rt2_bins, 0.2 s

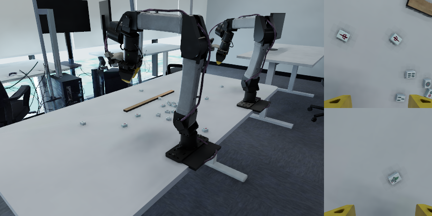R 266 -420 188, 29 -6 -96, 35 -92 17, 44. L 299 318 224, 28 -16 -95, 35 -90 26, 41. Camera -396 932 476, 60 -70 -39, -76 -65 0

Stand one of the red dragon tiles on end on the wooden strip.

0 125 117 108 124 136 141 135 132 121 114 120 136 140 146
